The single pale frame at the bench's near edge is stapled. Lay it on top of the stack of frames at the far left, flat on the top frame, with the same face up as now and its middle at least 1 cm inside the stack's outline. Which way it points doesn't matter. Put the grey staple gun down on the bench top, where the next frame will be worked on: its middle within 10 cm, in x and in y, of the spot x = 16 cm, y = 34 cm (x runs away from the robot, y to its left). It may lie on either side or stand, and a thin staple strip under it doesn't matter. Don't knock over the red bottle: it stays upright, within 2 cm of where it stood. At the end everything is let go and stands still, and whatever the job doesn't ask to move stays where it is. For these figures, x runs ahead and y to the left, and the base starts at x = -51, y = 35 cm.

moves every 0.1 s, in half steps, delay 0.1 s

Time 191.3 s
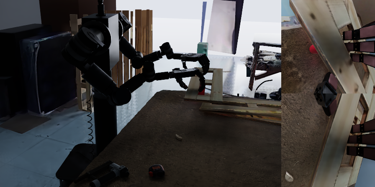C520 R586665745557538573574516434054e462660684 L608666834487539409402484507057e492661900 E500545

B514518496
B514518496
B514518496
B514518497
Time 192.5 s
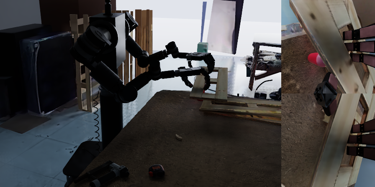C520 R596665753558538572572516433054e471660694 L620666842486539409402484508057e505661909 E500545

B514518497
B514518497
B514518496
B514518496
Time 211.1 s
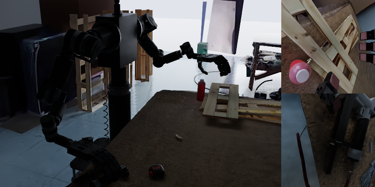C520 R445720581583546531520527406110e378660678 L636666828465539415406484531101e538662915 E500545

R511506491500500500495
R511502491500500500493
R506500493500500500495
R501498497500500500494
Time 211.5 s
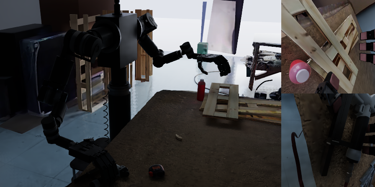C520 R447721579583546531520527406095e380660676 L636666828465539415406484531101e538662915 E500545

R500492500500500500495
R500488500500500500494
R500484500500500500494
R500480500500500500495
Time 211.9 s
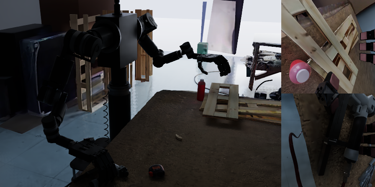C520 R447719579583546531520527406084e379660677 L636666828465539415406484531101e538662915 E500545

R500476500
R500472500
R500472500
R500478500
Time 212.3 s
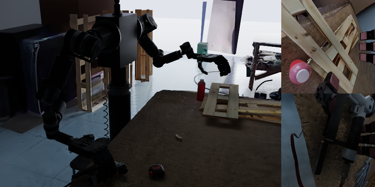C520 R447714579583546531520527406081e377659678 L636666828465539415406484531101e538662915 E500545

R500478500
R500474500
R500472500
R500470500
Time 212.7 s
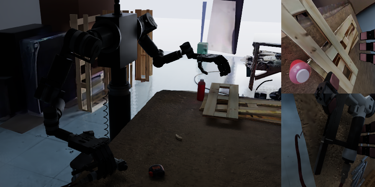C520 R447709579583546531520527406081e374658679 L636666828465539415406484531101e538662915 E500545

R500472500
R500472500
R500472500
R502478499
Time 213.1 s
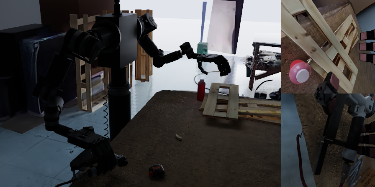C520 R447703579583546531520528406081e371657679 L636666828465539415406484531101e538662915 E500545

R502490499
hold
hold
hold
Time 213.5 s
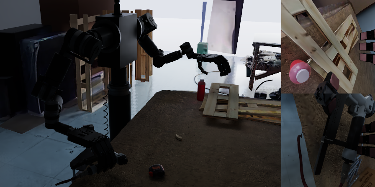C520 R447701579583546531520527406081e370656679 L636666828465539415406484531101e538662915 E500545

R508498503497498499500e500500500
R528498515496494500500e500500500
R554498532496490500500e498500501
R579498550493484499500e496500502
R598500570490480498500e496498500
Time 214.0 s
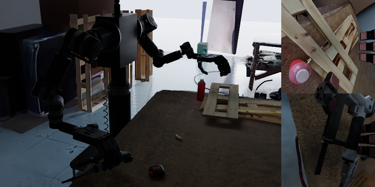C520 R456701584581547534525524406081e370656680 L636666828465539415406484531101e538662915 E500545

R611502591492478497500e494498500
R615504615495476498500e492498501
R614506635495474498500e489496500
R605508656497474497500e487496499
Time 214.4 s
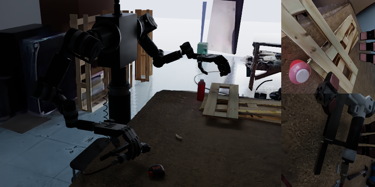C520 R479701605576548544541517410081e368655680 L636666828465539415406484531101e538662915 E500545

R592512670499474498500e485494500
R573516682502474499500e486494497
R554518688504474500500e483492496
R535518689508476503500e484492493
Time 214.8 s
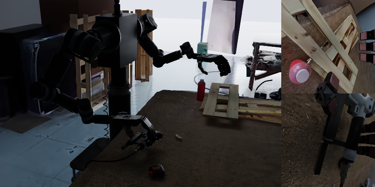C520 R497704641566548557557516420081e365654680 L636666828465539415406484531101e538662915 E500545

R515516678509478505500e484492493
R500516667509478505500e486492493
R490514643507482506500e489494494
R485510616507486506500e491494495
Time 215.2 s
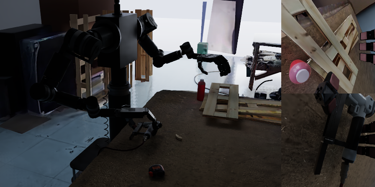C520 R499708678555547569568523431081e362653678 L636666828465539415406484531101e538662915 E500545

R484506587506488504500e493496494
R489504548503492503500e497498497
R496502517e500500500
hold
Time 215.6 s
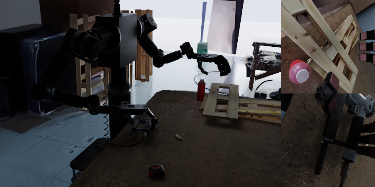C520 R497710693548546575572527437081e360652678 L636666828465539415406484531101e538662915 E500545

hold
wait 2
R501508502
R500516500
R502522499
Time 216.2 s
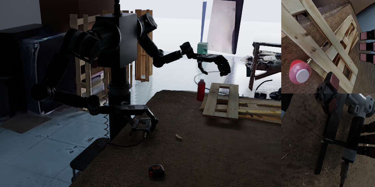C520 R497711693548546575573527437081e360652679 L636666828465539415406484531101e538662915 E500545

R502526499
R500526500
R500524500500502500505
R500524500500502500505
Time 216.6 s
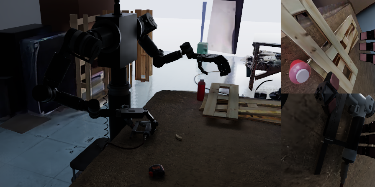C520 R497716693548546574573527437083e362654682 L636666828465539415406484531101e538662915 E500545

R500518500500500500512
R497512499500500500511
R496506500500500500515
R494504500500500500511
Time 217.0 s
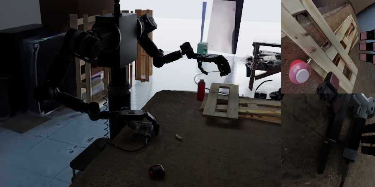C520 R497719693548546574572527436100e363655685 L636666828465539415406484531101e538662915 E500545

R489502500500500500514
R486500502500500500510
R487488501
R492478501
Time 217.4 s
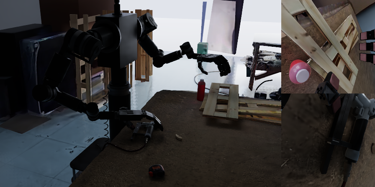C520 R494719694548546574573526437117e361654685 L636666828465539415406484531101e538662915 E500545

R496482500
R496482500
R497476499
R498474501
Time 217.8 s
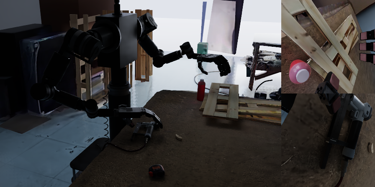C520 R494714694549546574573526436117e359652684 L636666828465539415406484531101e538662915 E500545

R498478501
R498478501
R497478499
R497488499
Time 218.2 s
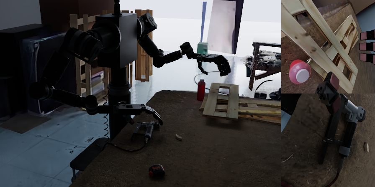C520 R493709694549546574573526436117e357650681 L636666828465539415406484531101e538662915 E500545

hold
hold
hold
R487490490e487488495
R454464467501504502500e456456488
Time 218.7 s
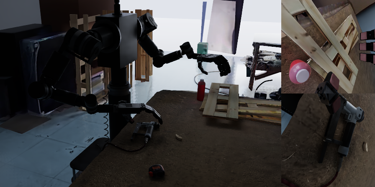C520 R493708693548546574573526437117e355647680 L636666828465539415406484531101e538662915 E500545

R422434448e428418482
R412416450e421398476
R424418462498498501500e434400475
R453446480e460432482
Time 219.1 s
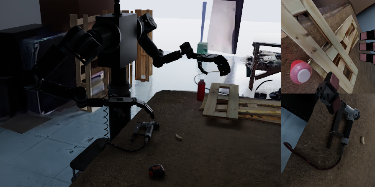C520 R479693684549546574572527436117e344633676 L636666829465539415406484531101e538662915 E500545

R482480492e485472491
R495496498
hold
hold
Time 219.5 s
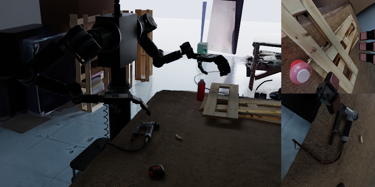C520 R474688683549546574572527436117e339626674 L636666828465539415406484531101e538662915 E500545

hold
hold
hold
hold
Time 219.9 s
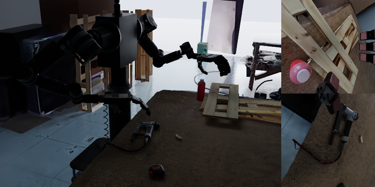C520 R474688682549546574572527436117e339626674 L636666828465539415406484531101e538662915 E500545

hold
hold
hold
hold
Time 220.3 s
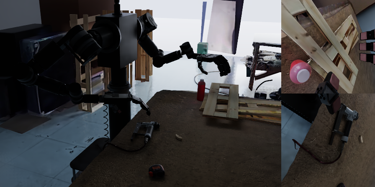C520 R474688682549546574572527436117e339626674 L636666828465539415406484531101e538662915 E500545

hold
hold
hold
hold
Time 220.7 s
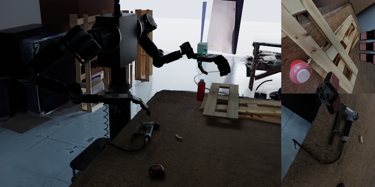C520 R474688682549546574572527436117e339626674 L636666828465539415406484531101e538662915 E500545

done
